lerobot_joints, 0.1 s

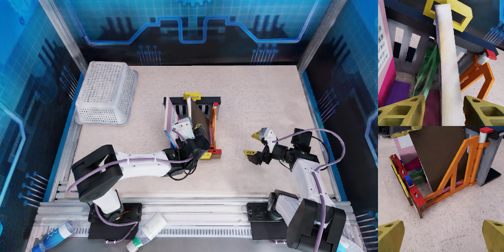R joints -17 57 25 -27 -64 -56, 228 -219 150, 48 79 -37, 85 -52 0, 69. L joints -63 94 48 14 -51 -53, 293 0 164, 93 -13 -35, 3 -91 41, 34. Camera -151 12 970, 49 1 -87, 0 -100 -1
{"right_j1.pos": -17.5, "right_j2.pos": 56.9, "right_j3.pos": 25.0, "right_j4.pos": -26.6, "right_j5.pos": -64.1, "right_j6.pos": -56.2, "right_grip.pos": 75, "left_j1.pos": -63.1, "left_j2.pos": 93.9, "left_j3.pos": 47.6, "left_j4.pos": 13.9, "left_j5.pos": -51.1, "left_j6.pos": -52.8, "left_grip.pos": 37}

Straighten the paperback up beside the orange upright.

{"right_j1.pos": -17.5, "right_j2.pos": 56.9, "right_j3.pos": 25.0, "right_j4.pos": -26.6, "right_j5.pos": -64.1, "right_j6.pos": -56.2, "right_grip.pos": 75, "left_j1.pos": -63.1, "left_j2.pos": 93.7, "left_j3.pos": 48.2, "left_j4.pos": 13.6, "left_j5.pos": -50.7, "left_j6.pos": -52.7, "left_grip.pos": 22}
